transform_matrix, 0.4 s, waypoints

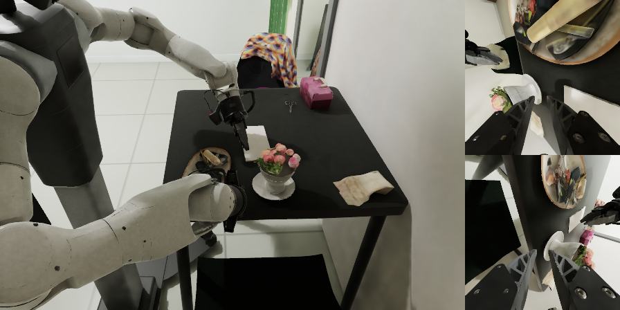R 439 -103 74, 37 62 -70, 9 72 69, 25. L 467 140 72, 29 -70 -65, 5 69 -73, 24. Camera 372 -695 721, 4 77 -63, 100 -5 1
right matrix: -0.926 0.090 0.368 0.439 0.315 0.721 0.617 -0.103 -0.209 0.687 -0.695 0.074; gripper: 0.025
left matrix: -0.955 0.047 0.294 0.467 -0.183 0.687 -0.703 0.140 -0.235 -0.725 -0.647 0.072; gripper: 0.024

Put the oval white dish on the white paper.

right matrix: -0.906 0.184 0.382 0.383 0.379 0.755 0.535 -0.104 -0.190 0.629 -0.754 0.090; gripper: 0.026
left matrix: -0.959 0.083 0.272 0.436 -0.138 0.701 -0.700 0.165 -0.249 -0.708 -0.661 0.082
